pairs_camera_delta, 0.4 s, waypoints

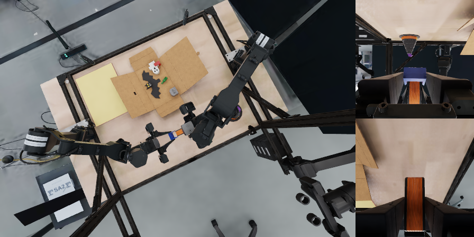R 40 45 675, -46 30 83, 43 90 -8, 25. L -32 83 717, 86 -38 35, -43 -90 9, 34. Camera 871, -1 -9 -100

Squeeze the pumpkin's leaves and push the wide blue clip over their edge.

R: position x=+0 y=+0 z=+1 rotation rx=-0.1 ry=-0.2 rz=+0.0 grip=-25 | L: position x=+3 y=-1 z=-3 rotation rx=-0.1 ry=-0.1 rz=+0.4 grip=-34
